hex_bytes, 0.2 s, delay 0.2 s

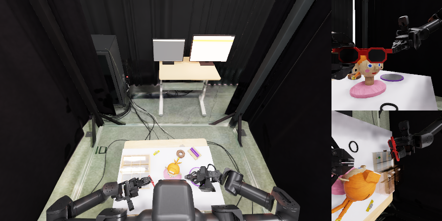R 168 1037 336, -89 45 12, 13 -2 99, 0. L -91 1057 328, 93 0 36, 0 100 0, 30. Camera 1211, 2 73 68, 100 -2 0

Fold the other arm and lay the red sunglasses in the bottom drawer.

7548C383A7E086481BFFF800800800800800800D16
